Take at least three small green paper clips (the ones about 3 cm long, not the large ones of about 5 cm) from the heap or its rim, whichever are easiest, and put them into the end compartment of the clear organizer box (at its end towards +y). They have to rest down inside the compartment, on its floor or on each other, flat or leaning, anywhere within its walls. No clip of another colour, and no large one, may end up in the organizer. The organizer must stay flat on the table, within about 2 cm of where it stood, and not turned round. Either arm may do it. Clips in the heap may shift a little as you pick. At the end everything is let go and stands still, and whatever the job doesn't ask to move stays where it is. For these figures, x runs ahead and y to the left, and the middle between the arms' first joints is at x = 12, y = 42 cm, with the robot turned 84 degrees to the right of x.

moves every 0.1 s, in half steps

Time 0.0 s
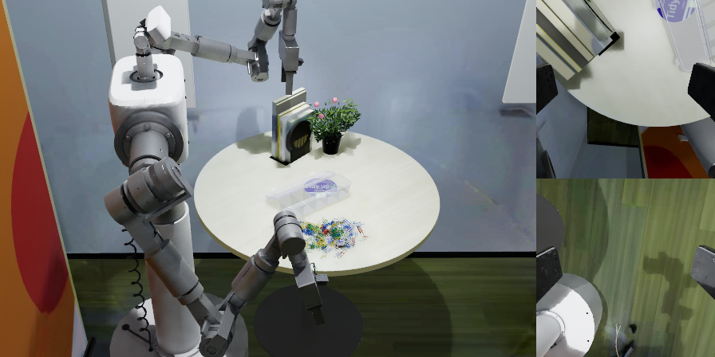C534 R529804541528596505515501401094e467790517 L513737744497600500512500401094e486717780

L505508493498502500500e501506496
R494506499 L516528474496506497500e501522490
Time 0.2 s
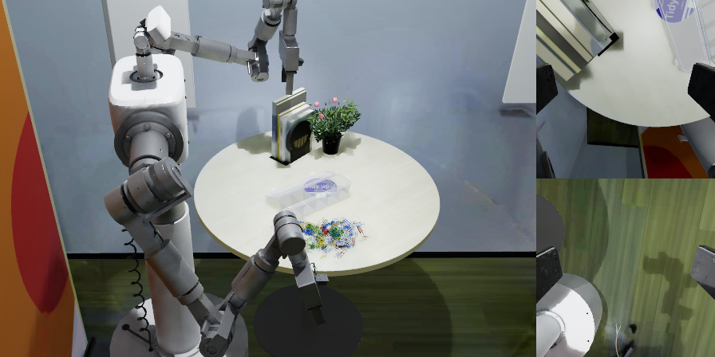C534 R530804541528596505515501401094e467790517 L514737742497600499511500401094e487718779

R494506499 L532554446493514495500e503540478
R496504499 L545580419489522494500e503558466
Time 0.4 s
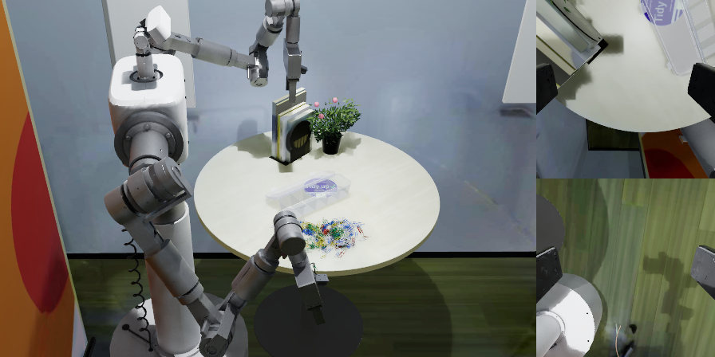C534 R530804541528596505515501401094e467790517 L518744735499600496504496400094e487722776

R496502499 L554600398487526490500e502574456
R494502499 L559614381486532486500e497588445
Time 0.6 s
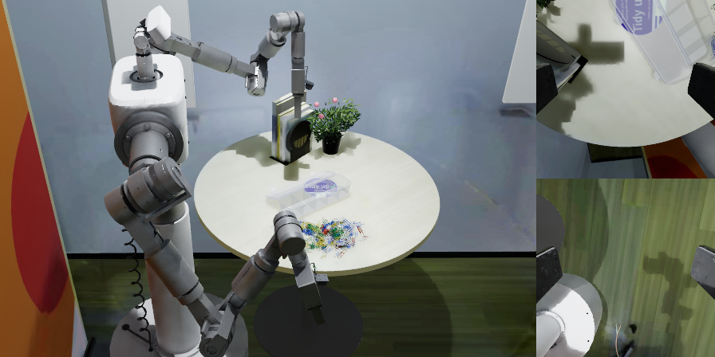C534 R530804541528596505515501401094e467790517 L524755723503600491493491401094e487730771

L559622367485538480500e490596438
L556624356485542476500e483600433
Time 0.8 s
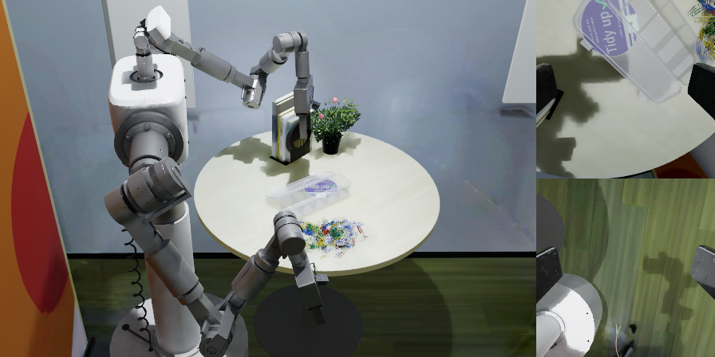C534 R530804541528596505515501401094e467790517 L531768709509598485477487404094e486740764

L549618351488544472500e475598430
L539608350488544468500e469594429
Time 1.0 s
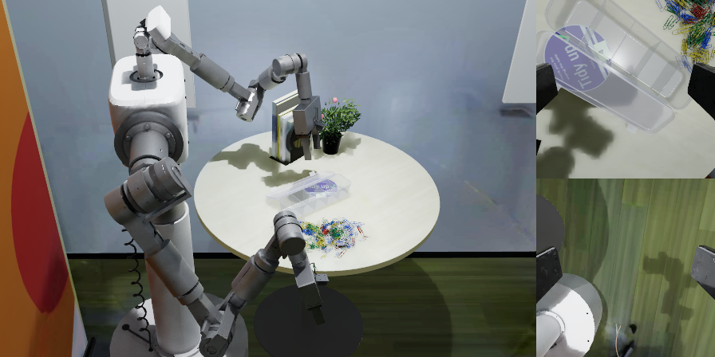C534 R530804541528596505515501401094e467790517 L536780692517596479459487410094e484750756

L526590352491544466500e463588430
L517572361491542466500e461578432
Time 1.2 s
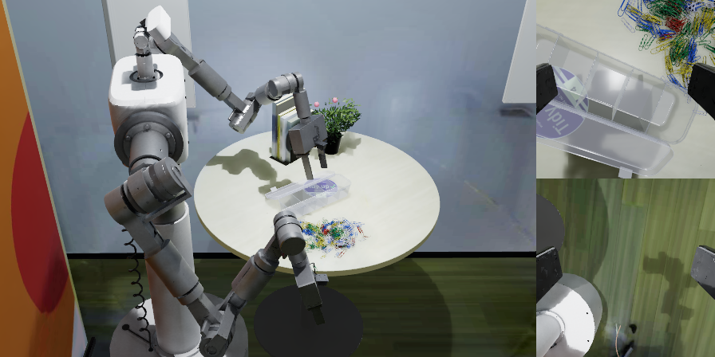C534 R529804541528596505515501401094e467790517 L539788677525593472443490418094e480759749

L509552374492538469500e460568440
L502536395494530473500e464552451
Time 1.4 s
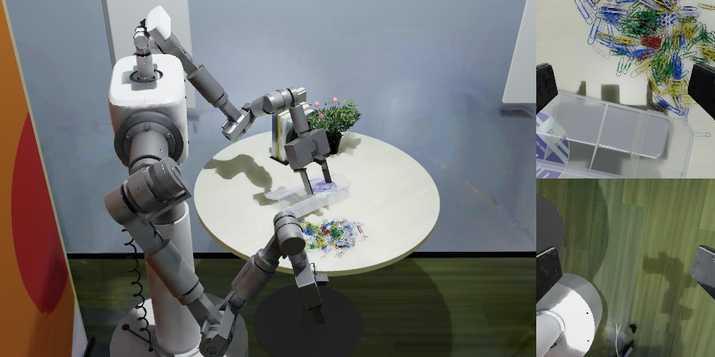C534 R529804541528596505515501401094e467790517 L540793664531589466432495427094e477765743

L499522421495522479500e472538466
L500512458498514488500e480524481
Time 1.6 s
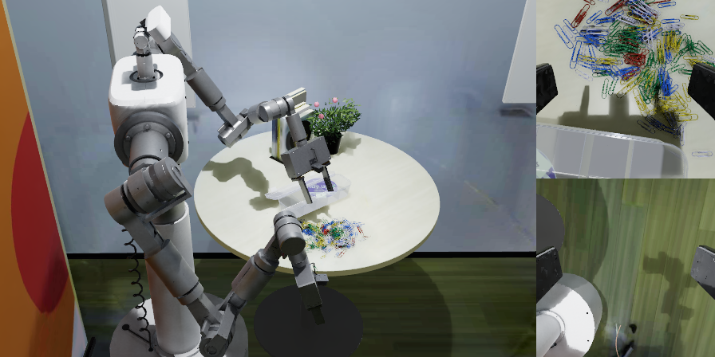C534 R529804541528596505515501401094e467790517 L540795657533587463427499431094e475768740

L500504486499504494500e491510495
hold
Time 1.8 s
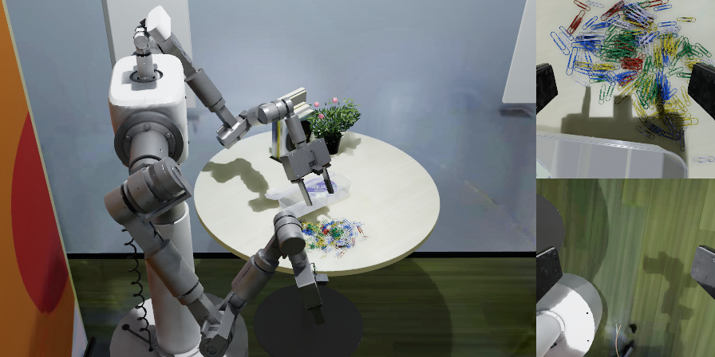C534 R529804541528596505515501401094e467790517 L540795655535586462425500433094e474769739

L499502504
hold
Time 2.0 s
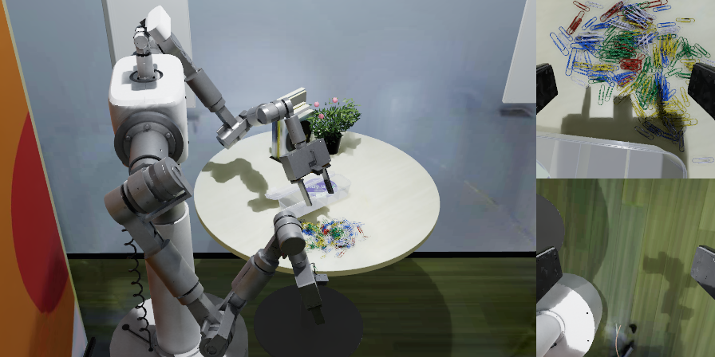C534 R529804541528596505515501401094e467790517 L540795655535586462425500433094e474769739

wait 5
L508504503502500500500e503498494
L523512511508498501500e507496481
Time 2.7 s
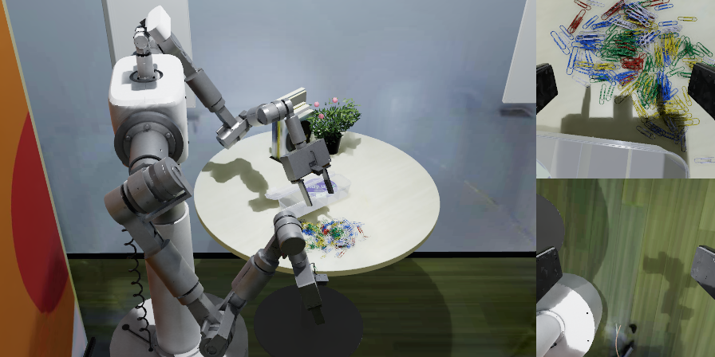C534 R529804541528596505515501401094e467790517 L541796656535586463426501433094e474769738

L539524522516496504500e511492461
L547536529521496509500e514488441
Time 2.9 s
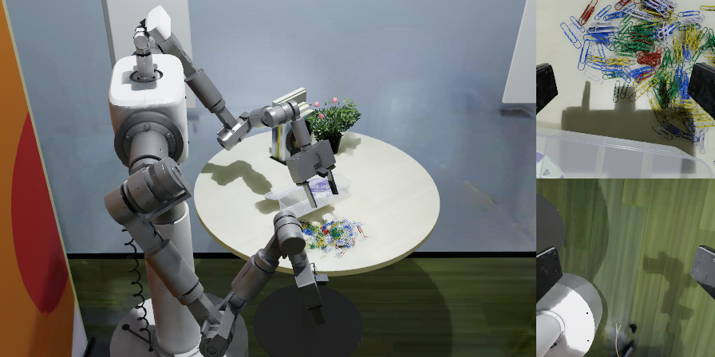C534 R529804541528596505515501401094e467790517 L545800659533589470427504432094e475768733

L544544532526498514500e516484429
L528548530528500518500e515478421
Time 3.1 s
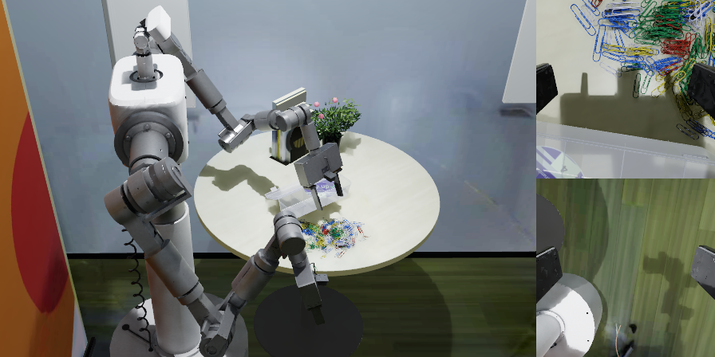C534 R529804541528596505515501401094e467790517 L550805663528594479427507432094e477766726

L509548525527502524500e513476419
L487548520524506528500e511472421
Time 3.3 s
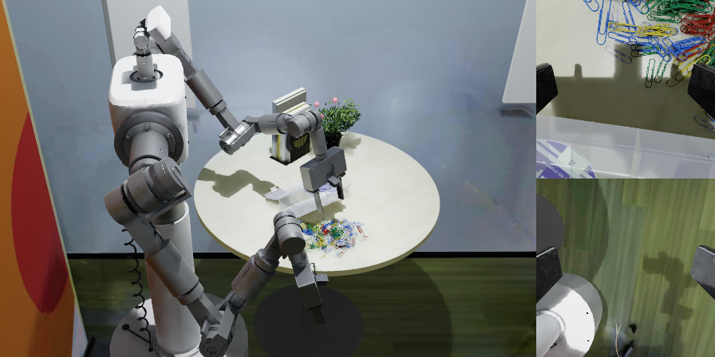C534 R529804541528596505515501401094e467790517 L550811666519598489425507434094e478764718

L470542510520508529500e506474426
L463534505519510527500e505474436
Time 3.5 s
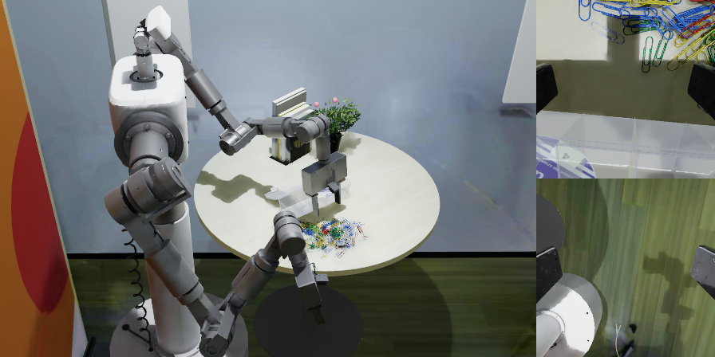C534 R529804541528596505515501401094e467790517 L546815667508600496422504437094e478761710

L464522499513510522500e503478450
L476512497506506513500e500488470
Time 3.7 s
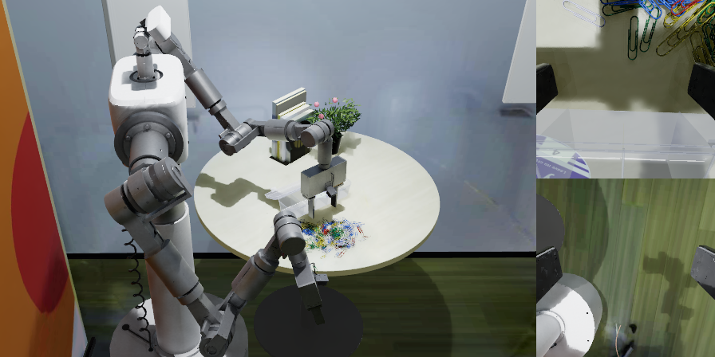C534 R529804541528596505515501401094e467790517 L543817667501600500420501440094e478760706

L490504499e499496490
hold
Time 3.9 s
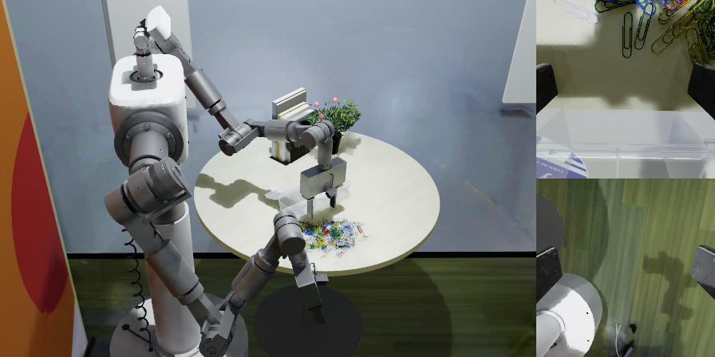C534 R529804541528596505515501401094e467790517 L542817667500600500420500440094e478759705

hold
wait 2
L500502498500500500460
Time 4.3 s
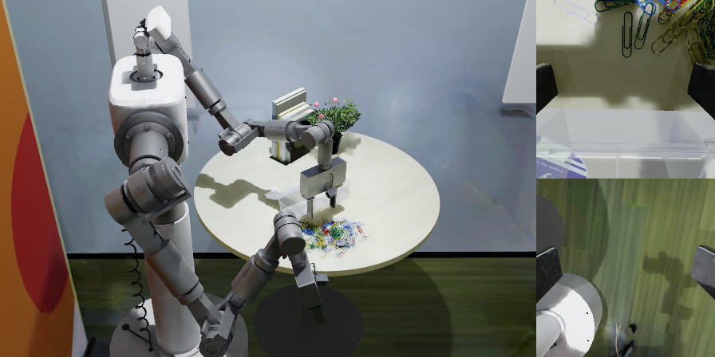C534 R529804541528596505515501401094e467790517 L542817667500600500420500440085e478759705

L500504498500500500460
L500504500500500500460e515492524
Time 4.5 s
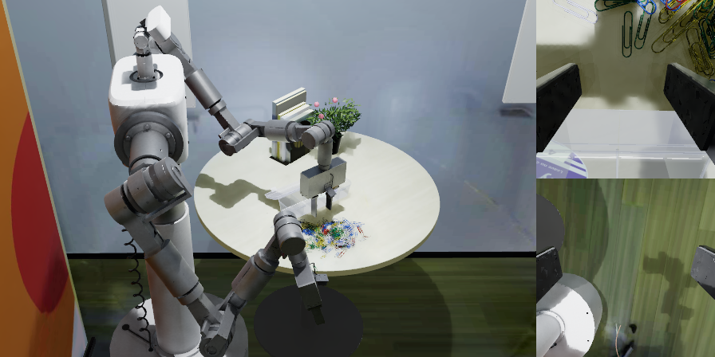C534 R529804541528596505515501401094e467790517 L542818666500600500419500441052e479759706

L500504500500502500460e520488533
L502504502502502500469
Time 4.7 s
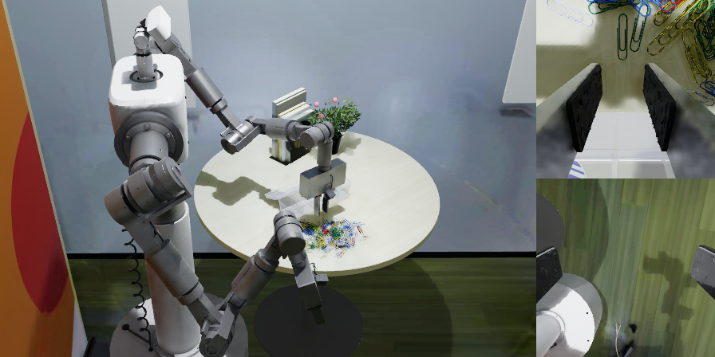C534 R529804541528596505515501401094e467790517 L542818667500600500419500441024e480758709

L500506500500500500486
L500506498500500500495e513490524
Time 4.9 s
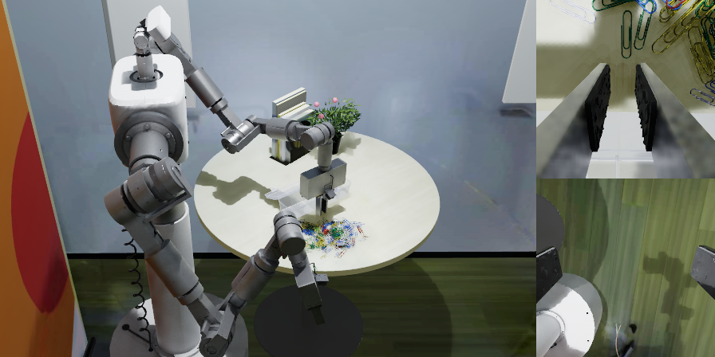C534 R529804541528596505515501401094e467790517 L542819666500600500419500441016e481758710

L500504498e518484529
L502504502
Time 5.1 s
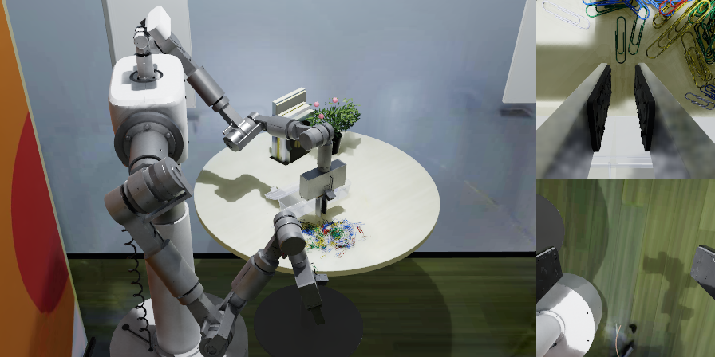C534 R529804541528596505515501401094e467790517 L542819666500600500419500441015e482756712

L502504500
L500506498
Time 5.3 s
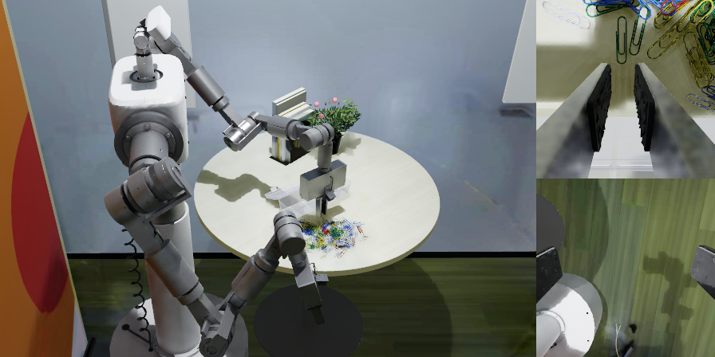C534 R529804541528596505515501401094e467790517 L542819666500600500419500441015e483756713

L498506500e513488522
L498504498e517484525
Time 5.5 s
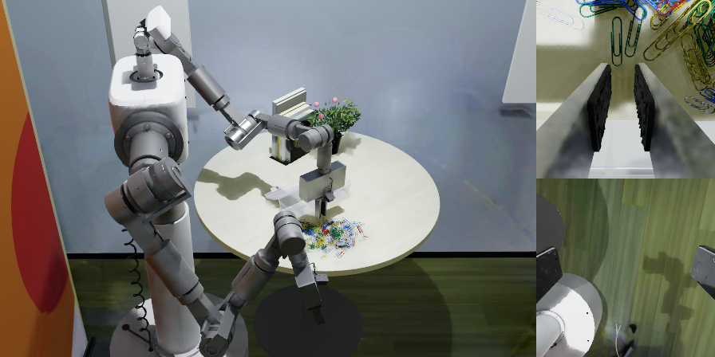C534 R529804541528596505515501401094e467790517 L541820666499600500419500441015e484755714

L502504502
L502504500
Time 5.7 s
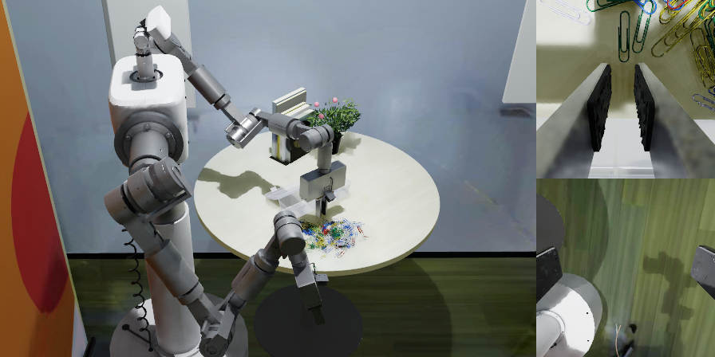C534 R529804541528596505515501401094e467790517 L542821667500600501419500441015e485755716

L500506500
L500506500
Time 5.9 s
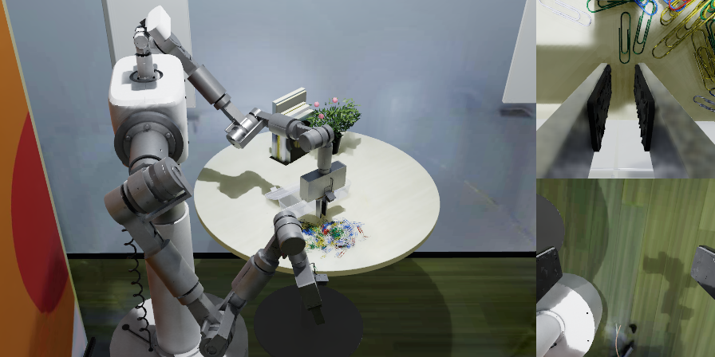C534 R529804541528596505515501401094e467790517 L542821666500600501419500441015e485755716

L500506500e507492509
L500504500e507492511
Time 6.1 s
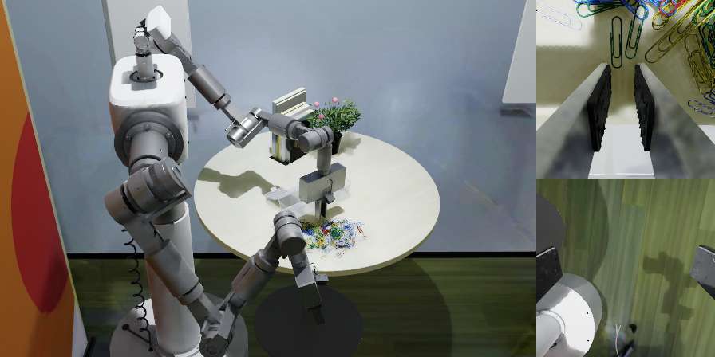C534 R529804541528596505515501401094e467790517 L541822665500600500419500442015e485754716

L502504502
L502506500
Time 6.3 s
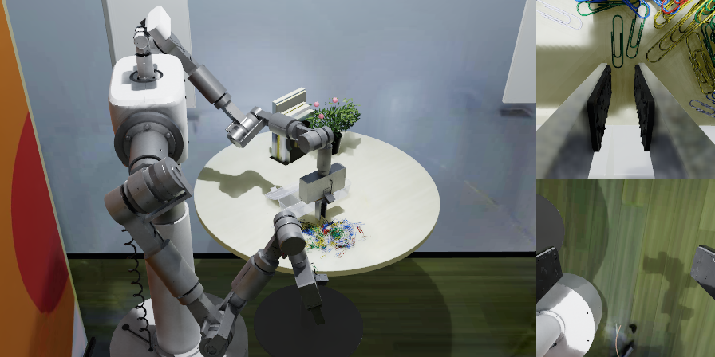C534 R529804541528596505515501401094e467790517 L542822665500600500419500442015e485754717

L500504500
L500504500
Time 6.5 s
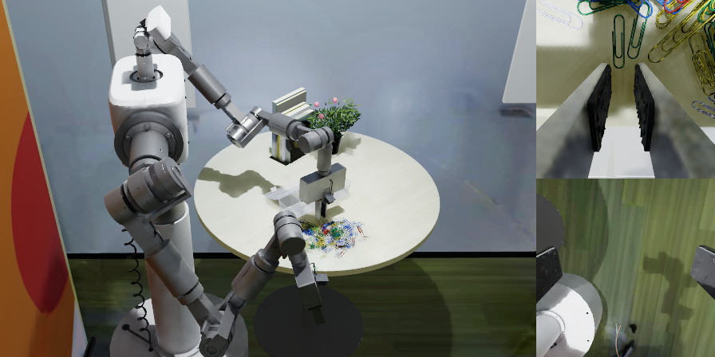C534 R529804541528596505515501401094e467790517 L542822666500600500419500441015e485754717

L500506500
L500506500
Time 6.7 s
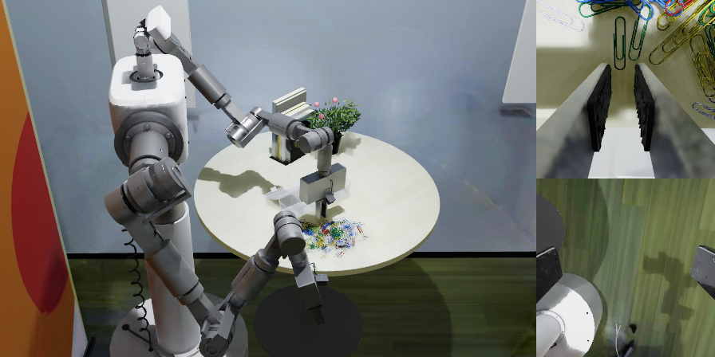C534 R529804541528596505515501401094e467790517 L542822665500600500419500441015e485754717

L500504500
L500500500
hold
L500498500
hold
L500500498
L503502496
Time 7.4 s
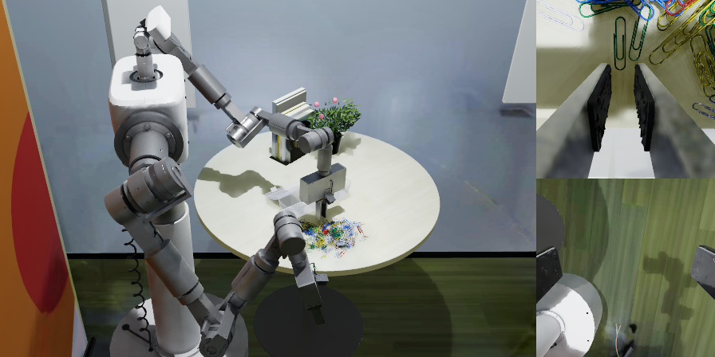C534 R529804541528596505515501401094e467790517 L542822665500600500419500441015e485754717

L505500497
L505498497
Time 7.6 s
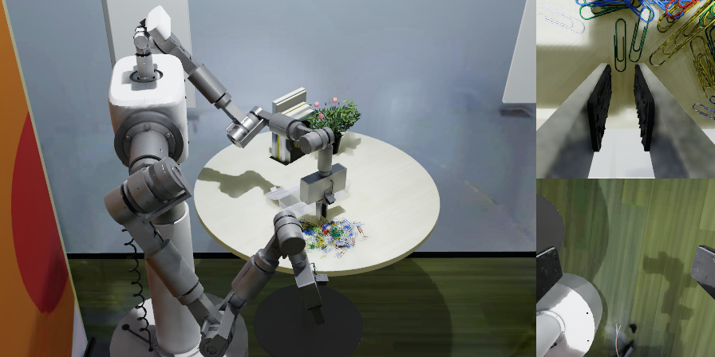C534 R529804541528596505515501401094e467790517 L542822665500600500419500442015e485753716

L505498495
L505500495
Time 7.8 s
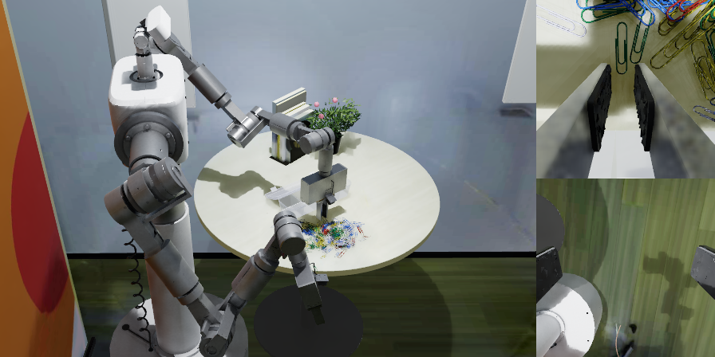C534 R529804541528596505515501401094e467790517 L543822665500600501419500442015e486753716

L505500497
L503500496
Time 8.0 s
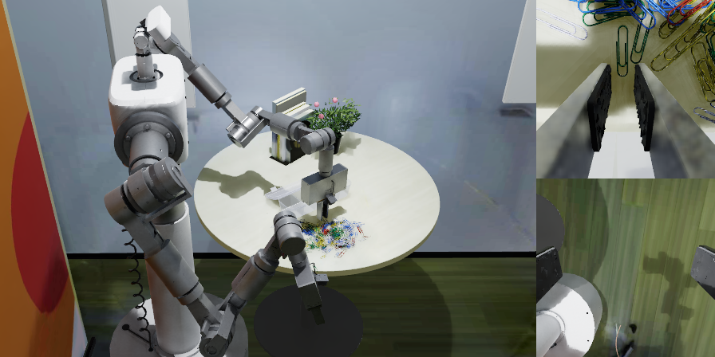C534 R529804541528596505515501401094e467790517 L543822665500600501419500442015e486753715

L503500494
L505500497
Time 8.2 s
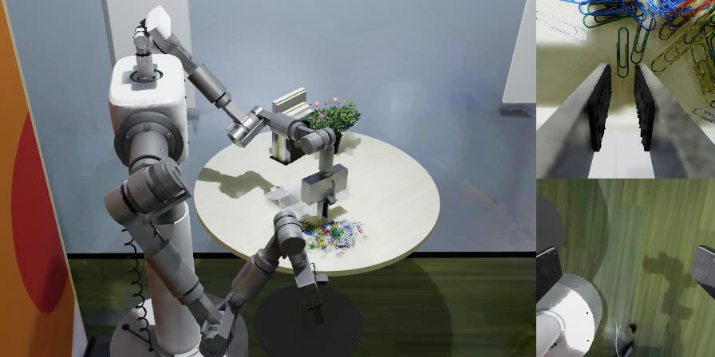C534 R529804541528596505515501401094e467790517 L543822665500600501419500442015e486752715

L505498497
L503500496
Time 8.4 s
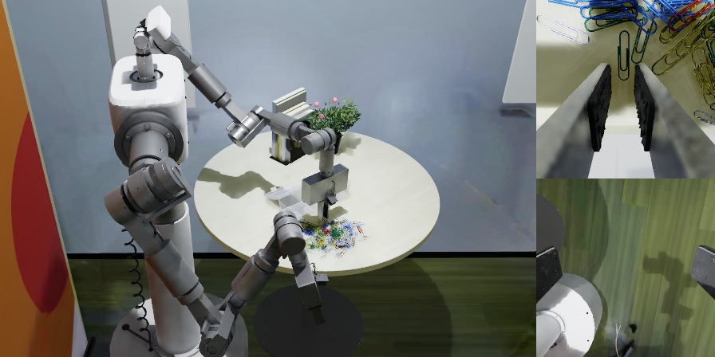C534 R529804541528596505515501401094e467790517 L544822664500600501419500442015e486752715

L500504498
hold
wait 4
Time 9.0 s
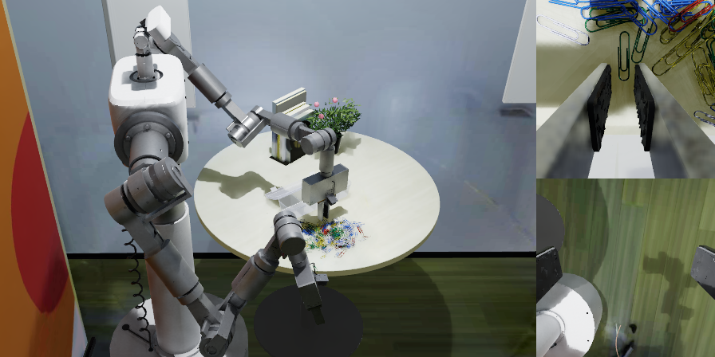C534 R529804541528596505515501401094e467790517 L544822664500600501419500442015e486752715

L502500498498500500491
L502500498498500500491
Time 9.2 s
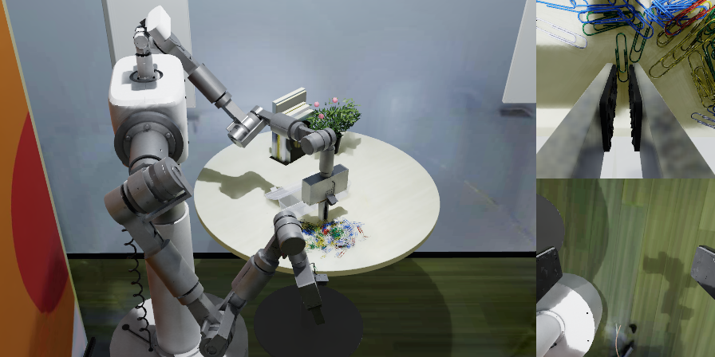C534 R529804541528596505515501401094e467790517 L544822664500600500419500442007e486752715

L498504502
hold
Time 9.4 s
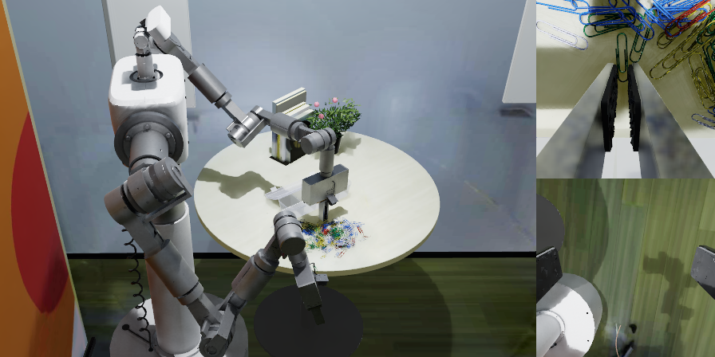C534 R529804541528596505515501401094e467790517 L544822664500600499419500442007e486752715

hold
hold
L498490498
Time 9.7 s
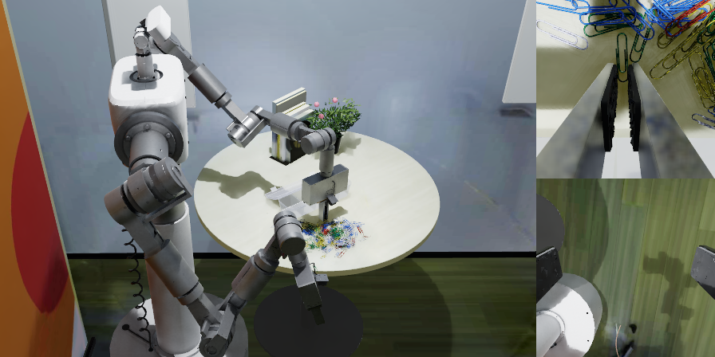C534 R529804541528596505515501401094e467790517 L544822664500600500419500442007e486752715

L494478497
L491456493
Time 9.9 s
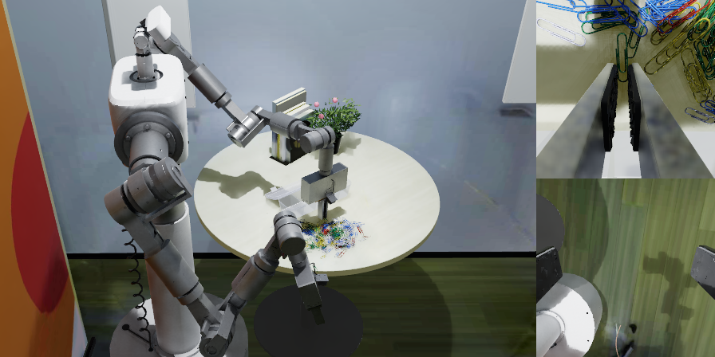C534 R529804541528596505515501401094e467790517 L543819663500600500419500442007e486752715

L487440492
L478432495505500505500
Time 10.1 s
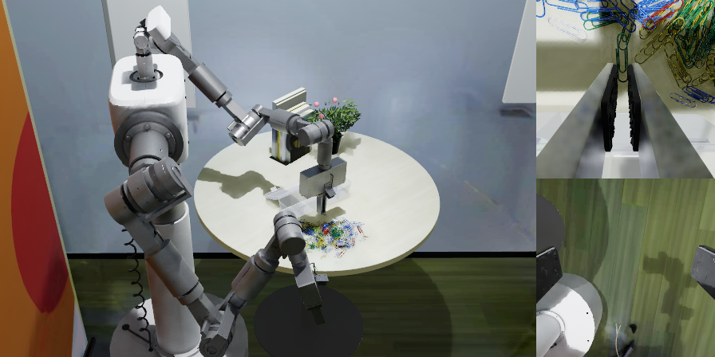C534 R529804541528596505515501401094e467790517 L541813663499600501419500441006e487750715

L470428500511500508500
L454436512513500508500
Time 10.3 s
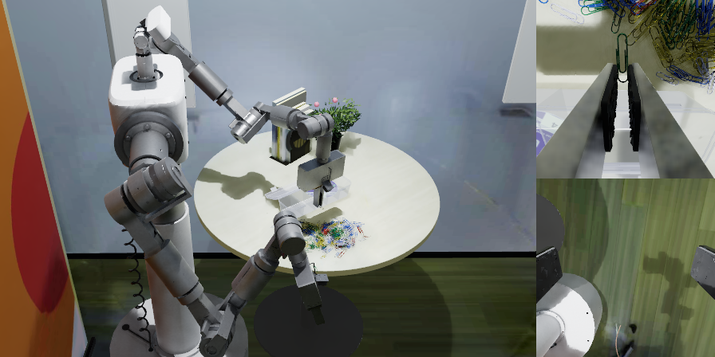C534 R529804541528596505515501401094e467790517 L537805664496600505419500441006e488747713

L440448524513502510500e507490507
L435456529513502510500e505496511
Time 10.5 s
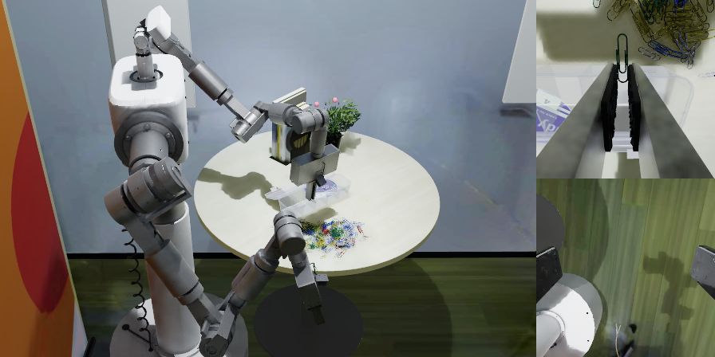C534 R529804541528596505515501401094e467790517 L530800666492599510419499442006e489746713

L435456531513500510500
L442462526513500510500
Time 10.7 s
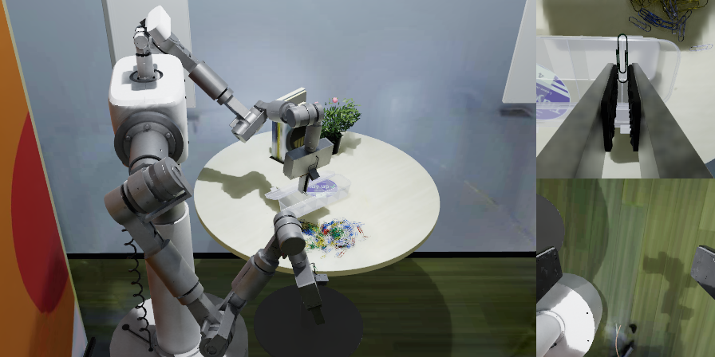C534 R529804541528596505515501401094e467790517 L524795670489598515419500441006e489746714

L451466521513500508500
L474482511507500505500
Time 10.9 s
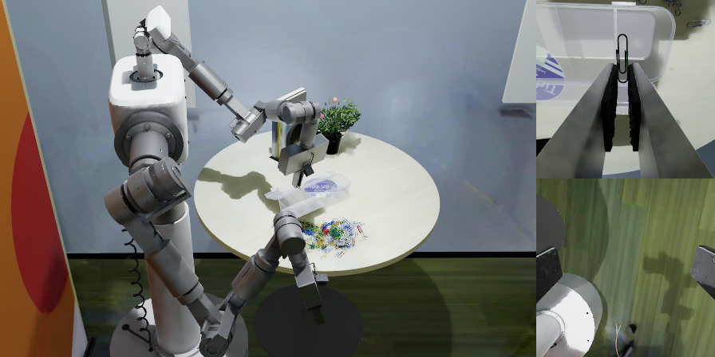C534 R529804541528596505515501401094e467790517 L520793672487597519419500441006e489747713

L494496501
hold
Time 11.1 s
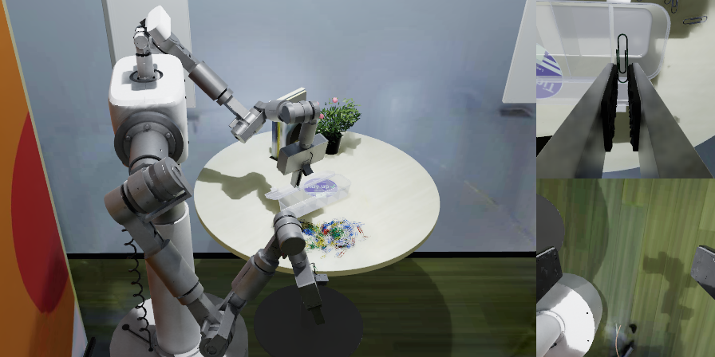C534 R529804541528596505515501401094e467790517 L519792672486597519419500441006e489747713

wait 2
L492554499e485530508
L472654498e455580520
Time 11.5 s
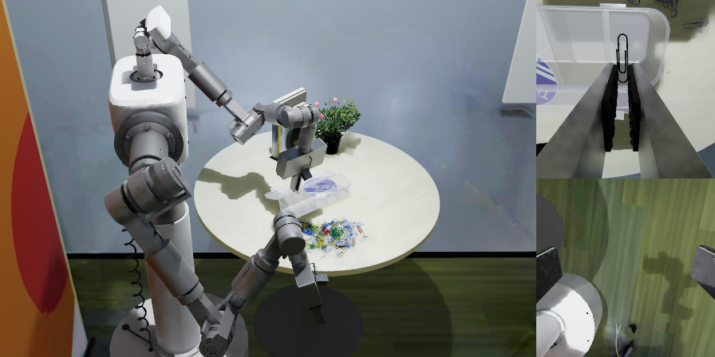C534 R529804541528596505515501401094e467790517 L518801671486597519419500441006e486751714

L462676501e446590523
L473592502502500500506e470546512
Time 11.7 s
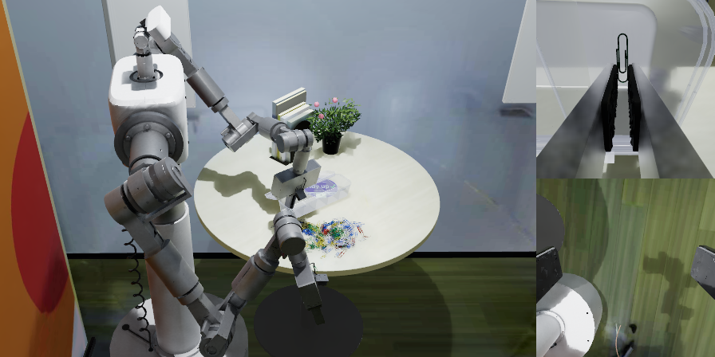C534 R529804541528596505515501401094e467790517 L514818672485597520419500441006e482759716

L494520501
hold
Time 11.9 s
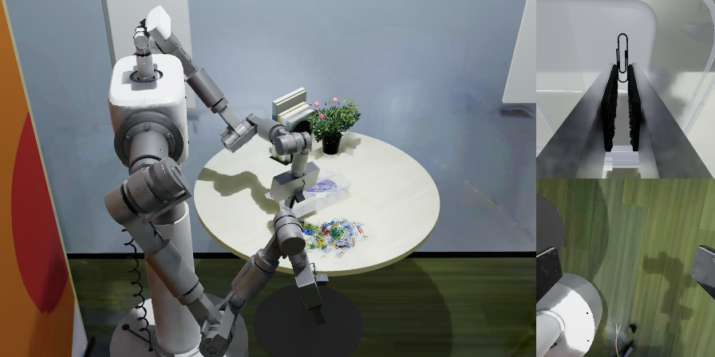C534 R529804541528596505515501401094e467790517 L513819672486597520419500441006e481760717

hold
hold
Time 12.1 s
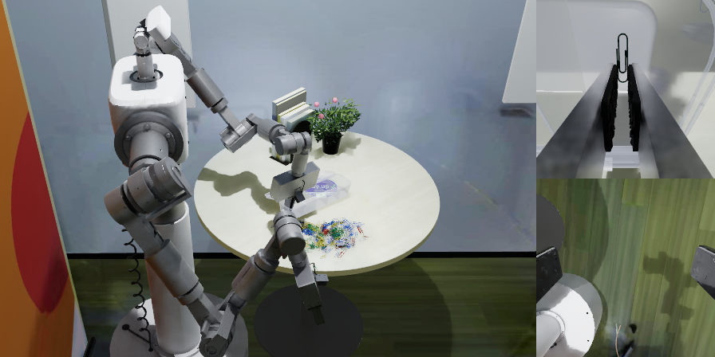C534 R529804541528596505515501401094e467790517 L513819672486597520419500441006e481760717

L500496500500500500514
L500494498500500502508
